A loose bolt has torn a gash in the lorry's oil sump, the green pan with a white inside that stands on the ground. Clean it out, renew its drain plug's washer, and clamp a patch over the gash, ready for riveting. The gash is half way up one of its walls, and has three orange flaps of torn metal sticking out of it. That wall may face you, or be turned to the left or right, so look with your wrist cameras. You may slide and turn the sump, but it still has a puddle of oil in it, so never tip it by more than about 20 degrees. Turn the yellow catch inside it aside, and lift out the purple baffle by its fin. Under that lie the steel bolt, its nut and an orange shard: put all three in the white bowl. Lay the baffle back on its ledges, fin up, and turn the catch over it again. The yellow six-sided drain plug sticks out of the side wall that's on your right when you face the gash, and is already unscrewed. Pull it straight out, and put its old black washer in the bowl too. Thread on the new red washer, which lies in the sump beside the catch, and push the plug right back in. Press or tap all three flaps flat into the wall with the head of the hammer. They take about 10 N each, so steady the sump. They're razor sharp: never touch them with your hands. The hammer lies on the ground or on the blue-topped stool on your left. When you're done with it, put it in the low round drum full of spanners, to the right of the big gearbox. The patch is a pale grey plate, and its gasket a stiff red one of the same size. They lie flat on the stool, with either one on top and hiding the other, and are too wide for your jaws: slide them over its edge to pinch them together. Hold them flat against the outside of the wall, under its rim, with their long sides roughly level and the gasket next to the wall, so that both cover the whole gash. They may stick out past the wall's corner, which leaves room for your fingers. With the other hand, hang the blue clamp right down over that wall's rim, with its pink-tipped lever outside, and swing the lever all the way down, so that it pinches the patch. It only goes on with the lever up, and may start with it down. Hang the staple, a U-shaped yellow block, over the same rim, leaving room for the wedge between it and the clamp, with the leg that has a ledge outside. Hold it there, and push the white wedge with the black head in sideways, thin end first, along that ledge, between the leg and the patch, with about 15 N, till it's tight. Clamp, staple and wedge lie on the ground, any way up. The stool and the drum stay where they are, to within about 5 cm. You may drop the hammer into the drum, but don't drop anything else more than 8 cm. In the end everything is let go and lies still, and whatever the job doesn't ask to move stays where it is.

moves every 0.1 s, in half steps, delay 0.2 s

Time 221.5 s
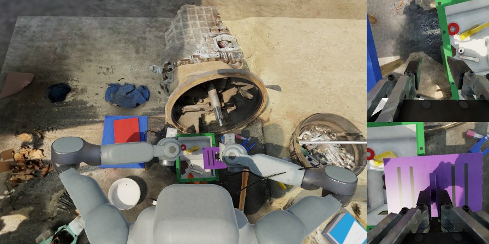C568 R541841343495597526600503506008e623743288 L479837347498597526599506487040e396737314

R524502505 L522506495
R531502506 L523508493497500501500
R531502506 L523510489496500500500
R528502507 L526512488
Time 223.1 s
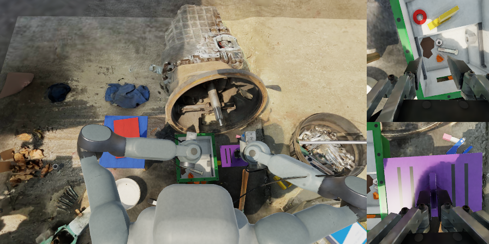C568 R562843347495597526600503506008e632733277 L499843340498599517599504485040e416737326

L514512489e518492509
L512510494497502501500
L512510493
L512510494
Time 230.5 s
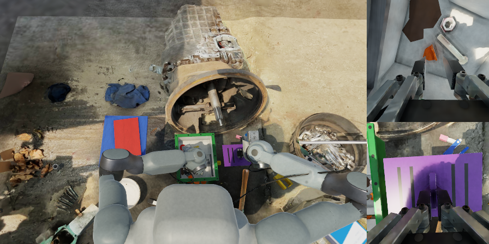C568 R564843347495597526600503506008e632728279 L504883330497600500591503542026e427768311

L501512498e503514488
L503510495
L503510499
L501512498
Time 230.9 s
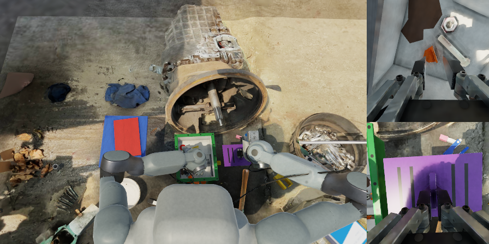C568 R564843347495597526600503506008e632728279 L504885330497600500591503542026e427770310

L499512497
L499512497
L498512499
L496512498
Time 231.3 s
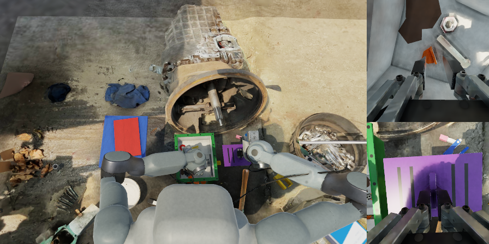C568 R564843347495597526600503506008e632728279 L504887330497600500591503542026e428770310

L497508496
L497506496
L497504496
L499504497
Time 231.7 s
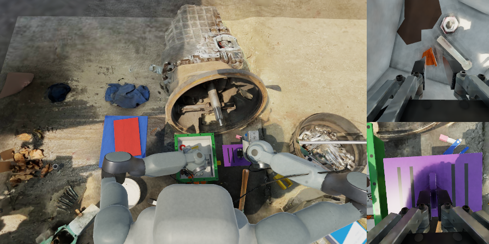C568 R564843347495597526600503506008e632728279 L504888330497600500591503542026e428771309

L499504497
L497502496
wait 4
L500500500500500500474
L499500502500500500474
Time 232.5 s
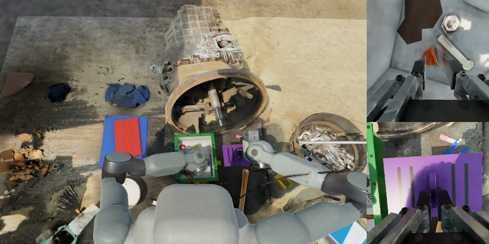C568 R564843347495597526600503506008e632728279 L504888330497600500591503542021e428771309

L499500502500500500485
hold
hold
hold
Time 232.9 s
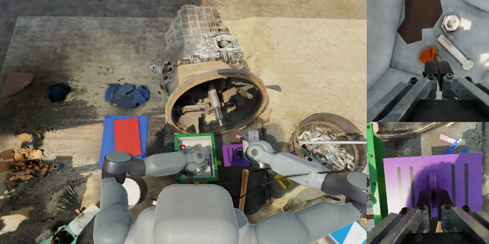C568 R564843347495597526600503506008e632728279 L504888330497600500591503542003e427770310

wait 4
L502452501
L502404501
L507378508
L521376503
L523376498e481464522
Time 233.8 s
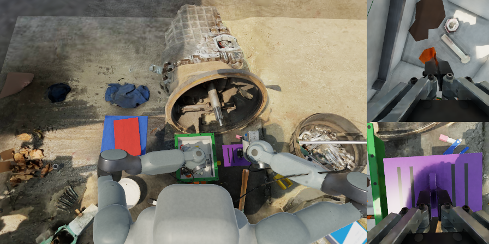C568 R564843347495597526600503506008e632728279 L502874330495600499590505543003e424766312

L516378499
L485394490501502503498
L451412483503502508498
L457452484502502505498
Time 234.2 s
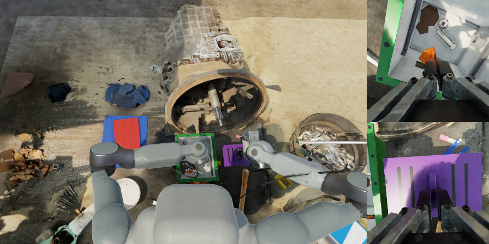C568 R564843347495597526600503506008e632728279 L499849329493600499590507543003e417757316

L477482487501504503498e482458518
L479496488e492458521
L473494496503504504498
L474496490502502505498
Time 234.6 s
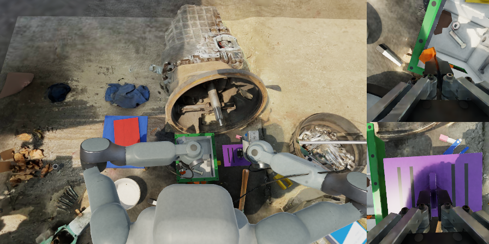C568 R564843347495597526600503506008e632728279 L493845327490600500590509542003e412751318

L477498487
L478498490501502503498e491474509
L478496491500502504498e494468513
L477494493
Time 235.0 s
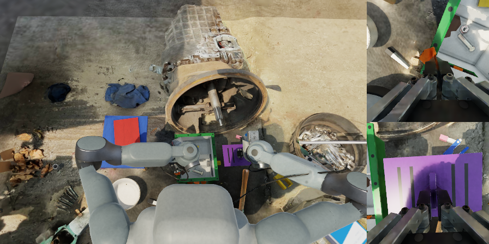C568 R564843347495597526600503506008e632728279 L486845325487599500590512542003e409748318

L476498491501502503498
L477500489501502503498
L478498490501502503498e495480506
L476498491500500504498e494476508
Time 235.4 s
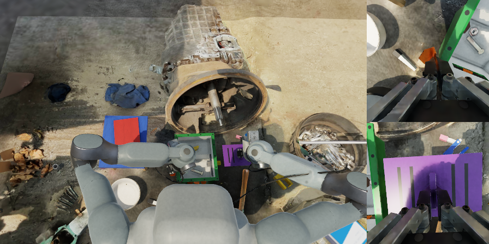C568 R564843347495597526600503506008e632728279 L480845323484599500590515542003e407743319

L475498492502502505498
L477498489
L477498487501502503498
L478500490
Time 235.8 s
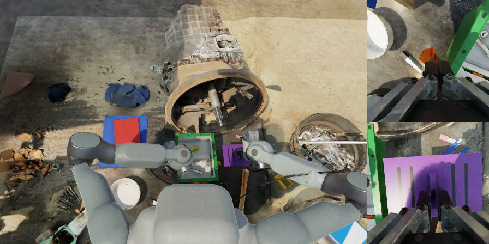C568 R564843347495597526600503506008e632728279 L475845322481598501589517542003e405741319

L478502490501500503498e490482502
L476502491e490480502
L478500491
L477500489499502502498
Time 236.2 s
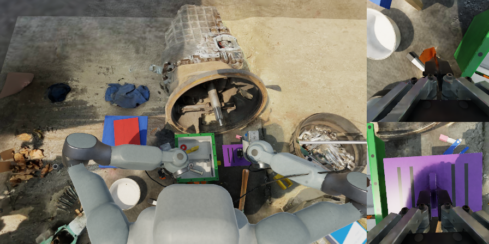C568 R564843347495597526600503506008e632728279 L469846321479598502589519543002e402739317

L478500490
L478502490501502503498
L477502489
L479502488
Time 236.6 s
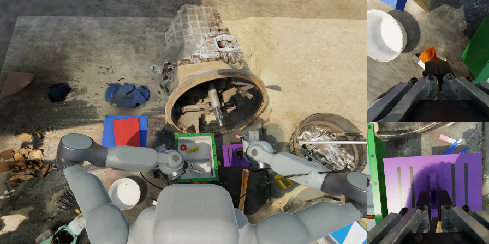C568 R564843347495597526600503506008e632728279 L463847319477597502588520543002e398737316

L478504490e488484497
L478504490500500500498e490484497
L476504491
L478504490
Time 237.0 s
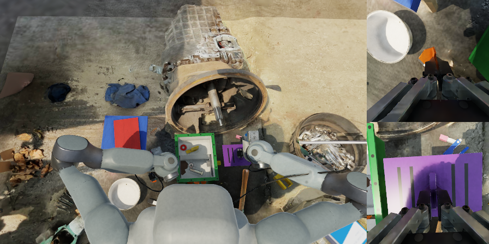C568 R564843347495597526600503506008e632728279 L458848317476597501588521543002e395735314

L479504488
L479504488500500500498
L479506488
L479506488
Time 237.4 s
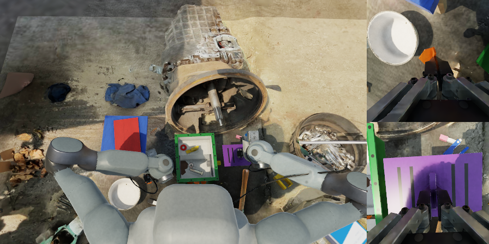C568 R564843347495597526600503506008e632728279 L452849315475597501587522544002e391733311

L478508485
L480508486
L480508486500500500498
L480508486
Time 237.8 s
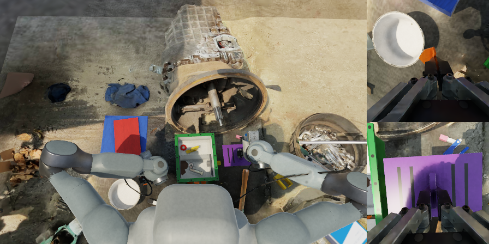C568 R564843347495597526600503506008e632728279 L446851314475597502587522544002e387732307

L479510483
L479510483
L481508484499500497498
L480508486
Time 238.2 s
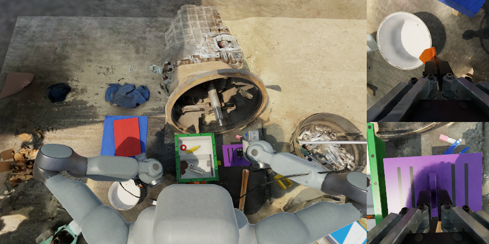C568 R564843347495597526600503506008e632728279 L441852312475597502587522545002e384731304

L480510486499498497498
L480510486
L480510486
L480510486
